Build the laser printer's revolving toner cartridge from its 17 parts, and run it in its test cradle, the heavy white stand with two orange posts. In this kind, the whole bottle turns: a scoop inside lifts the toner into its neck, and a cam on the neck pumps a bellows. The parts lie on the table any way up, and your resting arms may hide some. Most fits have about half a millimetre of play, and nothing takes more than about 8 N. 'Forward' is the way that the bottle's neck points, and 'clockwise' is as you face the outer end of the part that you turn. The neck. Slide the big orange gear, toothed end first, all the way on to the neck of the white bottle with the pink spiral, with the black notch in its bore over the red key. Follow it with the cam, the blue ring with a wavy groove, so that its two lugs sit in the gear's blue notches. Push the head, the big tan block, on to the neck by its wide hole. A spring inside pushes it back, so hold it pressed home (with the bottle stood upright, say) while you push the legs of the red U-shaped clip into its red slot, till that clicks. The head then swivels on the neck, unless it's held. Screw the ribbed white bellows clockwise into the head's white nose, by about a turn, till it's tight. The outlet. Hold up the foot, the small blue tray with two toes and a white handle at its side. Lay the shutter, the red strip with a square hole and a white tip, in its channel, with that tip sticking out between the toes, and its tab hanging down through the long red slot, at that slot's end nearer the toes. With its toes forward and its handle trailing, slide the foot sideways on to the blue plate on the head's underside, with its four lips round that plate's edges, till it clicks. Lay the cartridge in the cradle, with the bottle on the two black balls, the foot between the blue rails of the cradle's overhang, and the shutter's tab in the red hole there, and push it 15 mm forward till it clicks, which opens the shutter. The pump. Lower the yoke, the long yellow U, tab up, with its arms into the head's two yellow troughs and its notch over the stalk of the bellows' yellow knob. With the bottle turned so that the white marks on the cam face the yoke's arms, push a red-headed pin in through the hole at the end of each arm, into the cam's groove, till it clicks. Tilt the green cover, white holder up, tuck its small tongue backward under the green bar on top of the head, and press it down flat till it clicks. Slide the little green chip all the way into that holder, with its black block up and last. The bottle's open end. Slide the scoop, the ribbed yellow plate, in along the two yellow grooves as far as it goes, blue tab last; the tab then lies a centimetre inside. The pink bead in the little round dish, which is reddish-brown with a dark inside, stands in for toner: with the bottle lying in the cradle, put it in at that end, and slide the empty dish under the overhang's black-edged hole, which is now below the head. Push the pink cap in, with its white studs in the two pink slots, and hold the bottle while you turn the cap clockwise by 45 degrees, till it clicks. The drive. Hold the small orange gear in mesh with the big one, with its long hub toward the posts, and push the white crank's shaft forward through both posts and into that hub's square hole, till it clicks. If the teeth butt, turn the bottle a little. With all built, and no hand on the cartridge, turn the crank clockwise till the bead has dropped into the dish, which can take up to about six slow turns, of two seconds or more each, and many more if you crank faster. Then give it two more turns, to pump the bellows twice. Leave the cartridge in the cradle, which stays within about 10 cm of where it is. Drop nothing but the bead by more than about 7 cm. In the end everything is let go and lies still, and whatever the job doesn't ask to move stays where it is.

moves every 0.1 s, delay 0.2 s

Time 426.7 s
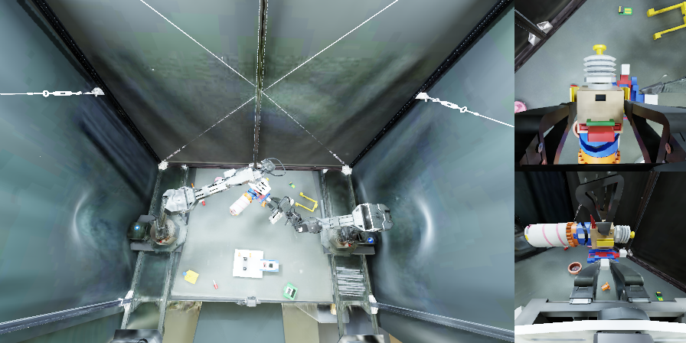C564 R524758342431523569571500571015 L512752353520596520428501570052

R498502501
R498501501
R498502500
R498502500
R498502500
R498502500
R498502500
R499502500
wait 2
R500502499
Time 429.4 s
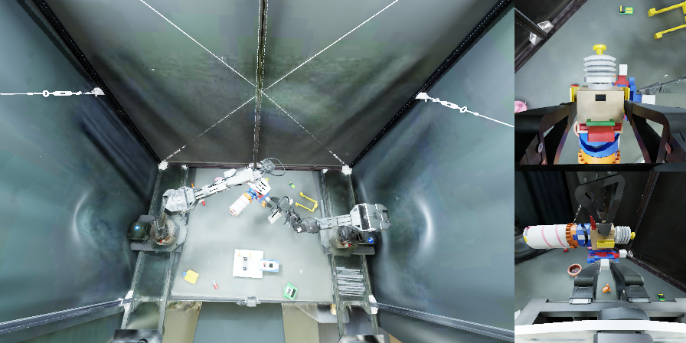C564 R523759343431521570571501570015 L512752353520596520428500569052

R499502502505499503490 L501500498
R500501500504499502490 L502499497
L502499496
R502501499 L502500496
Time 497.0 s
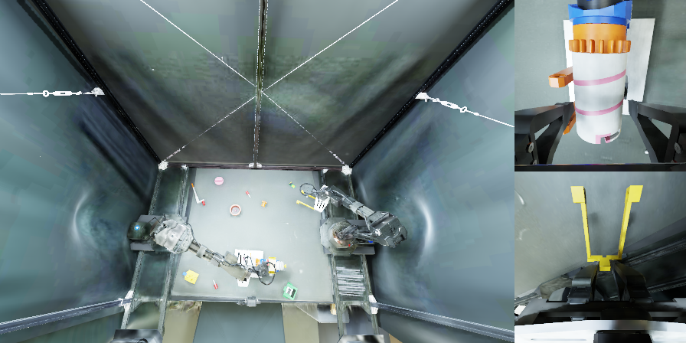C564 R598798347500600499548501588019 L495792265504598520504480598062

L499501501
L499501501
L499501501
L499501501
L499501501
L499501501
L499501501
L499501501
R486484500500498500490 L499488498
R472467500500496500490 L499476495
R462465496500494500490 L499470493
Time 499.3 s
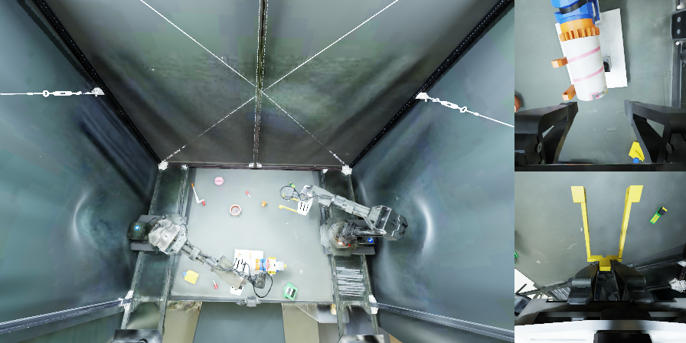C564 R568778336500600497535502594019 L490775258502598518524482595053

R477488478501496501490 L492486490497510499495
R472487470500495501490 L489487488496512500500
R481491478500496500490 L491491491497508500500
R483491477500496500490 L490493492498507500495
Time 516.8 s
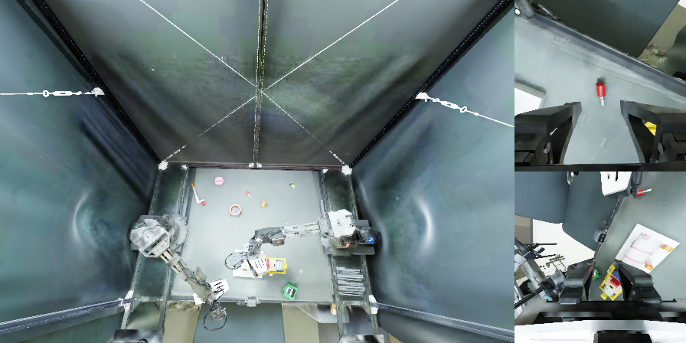C564 R503767255491579439463554576035 L461797237503600498592498539044

R468494508491499514500
R467496514492501514500
R464497515492501516500
R466498515492501515500
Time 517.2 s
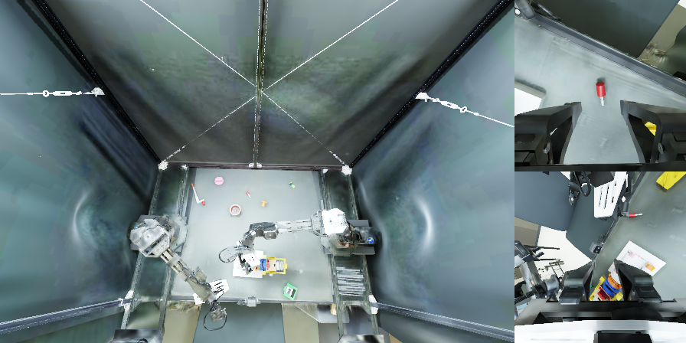C564 R493769257483571431454556569035 L461797237503600498592498539044

R466501518493503515500
R466503521494503516500
R467503521495504515500
R476497516496503511500
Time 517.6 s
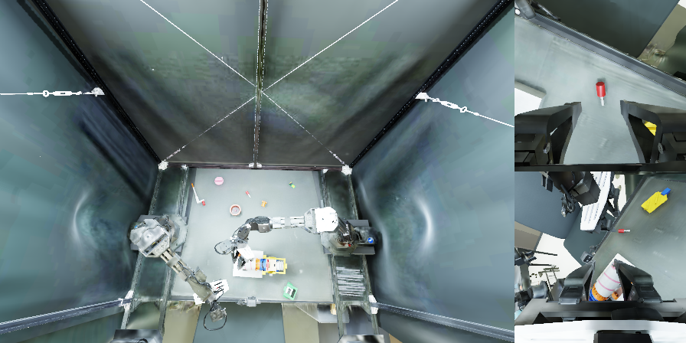C564 R482773262472562427447553566035 L461797237503600498592498539044

R481496513498503510500
R483497512498502509500
R485498512499502509500
R486496511499502508500
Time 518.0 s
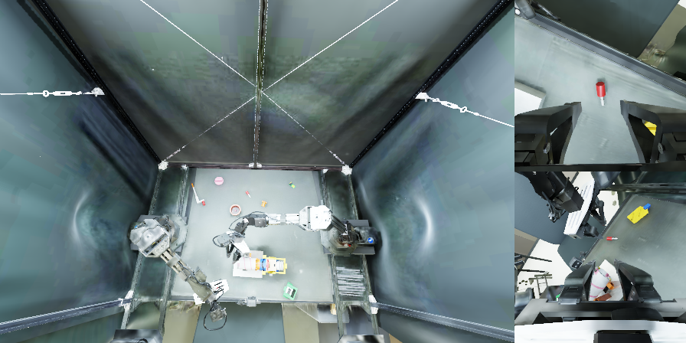C564 R475777268464557426444550566035 L461797237503600498592498539044

R487493511499503507500
R489493509499502506500
R490492508499502506500
R491492506499501506500
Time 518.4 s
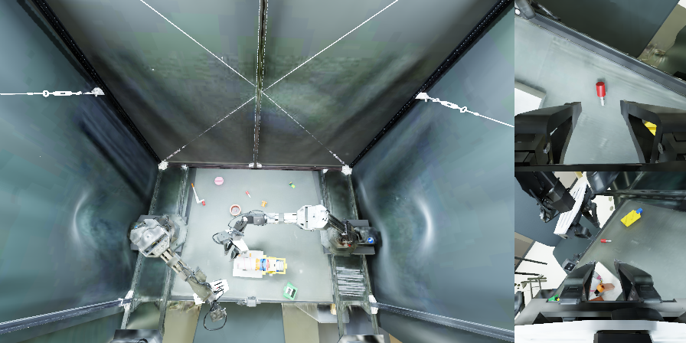C564 R472780271459555427442547567035 L461797237503600498592498539044

R491493507499501506500
R491493507499501505500
R492491506499502504500
R494488505499501504500
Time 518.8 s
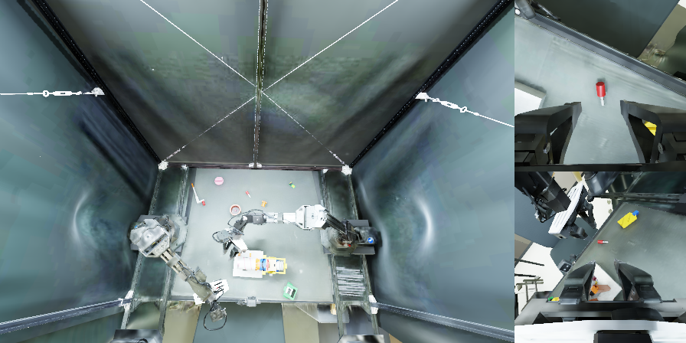C564 R471782272457553427442545567035 L461797237503600498592498539044

R494486503499500504500
R495486502499500504500
R495486503499501504500
R494484503499500504500
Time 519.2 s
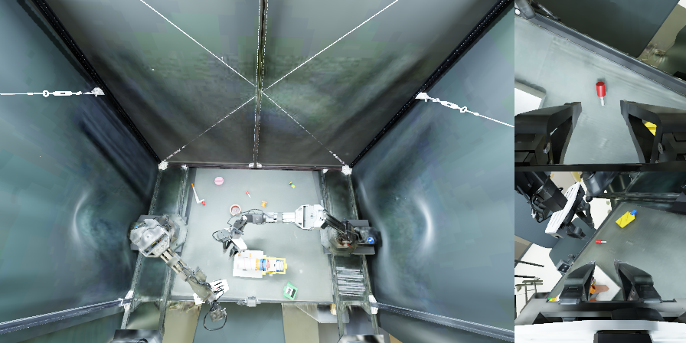C564 R470783273456553427442545568035 L461797237503600498592498539044

R495486503499500504500
R496485502499500504500
R495486502500500504500
R495486502500500504500
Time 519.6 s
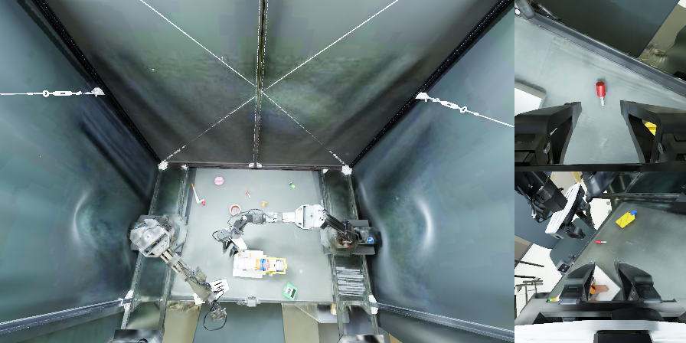C564 R470783273456553427442545568035 L461797237503600498592498539044

R496486502500500504500
R496486502499500504500
R496486502499500504500
R496486502499500503500
R496486502499500503500
R496486502500500503500
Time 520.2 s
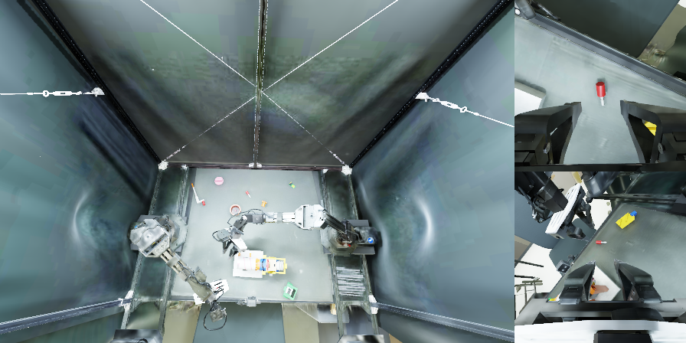C564 R470783273456552427442545568035 L461797237503600498592498539044

R496486503500500503500
R495486502499501503500
R495485502499501504500
R496485502499500503500
R496486502499500503500
R496486502499500503500
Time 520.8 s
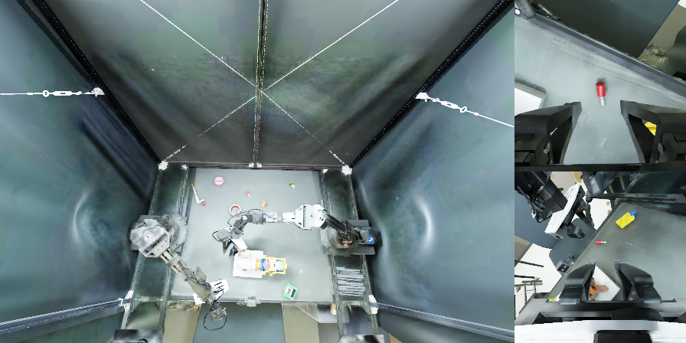C564 R470783273456553427442545568035 L461797237503600498592498539044

R495486502499501504500
R495486502499501504500
R496486502499500503500
R497486502500500503500
R497486502500500503500
R496486502500500503500
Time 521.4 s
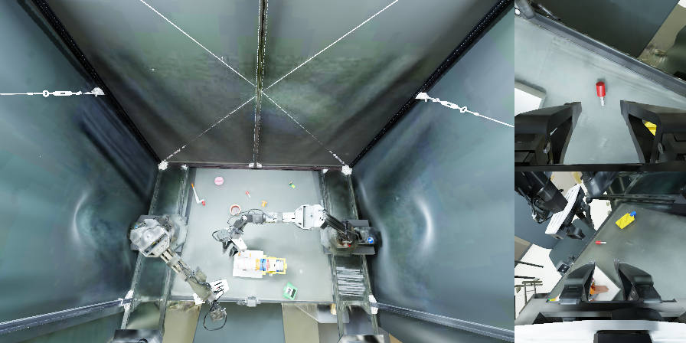C564 R470783273456552427442545568035 L461797237503600498592498539044

R496486502499500503500
R496485502499500503500
R496485502499500504500
R495485502499500504500 L500512500500498500500
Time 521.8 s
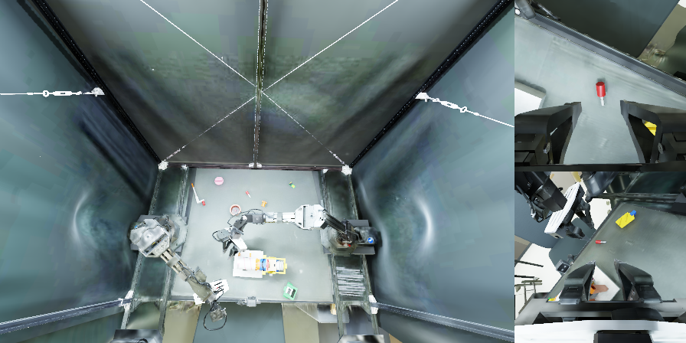C564 R470783273456553427442545568035 L461797237503600498592498539044

R496485502499501503500 L500520500500497499500
R496486502499500503500 L499522501501497500500
R496486502499500503500 L499521502501497501500
R496486502499500504500 L499519501501497501500
R495486502499500504500 L498518502
